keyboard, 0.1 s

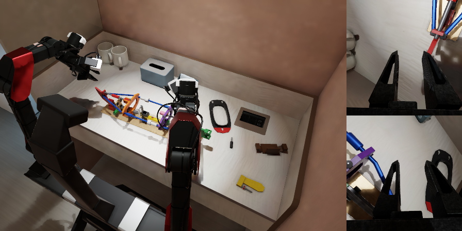R 49 696 709, 1 59 81, 87 -41 29, 28. L -336 672 836, 42 84 34, -15 44 -89, 25. Camera 854, 0 74 67, 100 0 0

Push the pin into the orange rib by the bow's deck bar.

R> d14 f3 s4 k2 e2 j1 L> a6 r3 w4 i3 q2
